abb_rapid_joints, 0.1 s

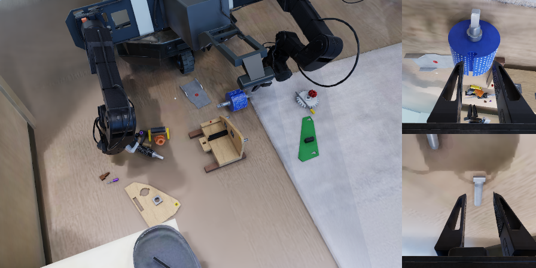R joints -14 107 -22 -60 7 -49, 132 -413 62, -14 -11 -98, 68 -73 -1, 32. L joints -23 110 -11 -76 0 -101, 119 186 116, -8 -35 -93, 100 1 -9, 30. Camera 806 -337 1129, -47 20 -86, 39 92 0
T_ROB_R: MoveAbsJ [-14.5,106.7,-22.5,-59.9,7.4,-49.3], vmax, fine, tool0;
T_ROB_R: g_MoveTo 31.8;
T_ROB_L: MoveAbsJ [-23.1,109.6,-11.1,-76.2,0.3,-100.8], vmax, fine, tool0;
T_ROB_L: g_MoveTo 29.8;

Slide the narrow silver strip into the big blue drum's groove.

T_ROB_R: MoveAbsJ [-14.4,107.0,-22.6,-60.2,7.3,-49.3], vmax, fine, tool0;
T_ROB_R: g_MoveTo 32.1;
T_ROB_L: g_MoveTo 29.9;
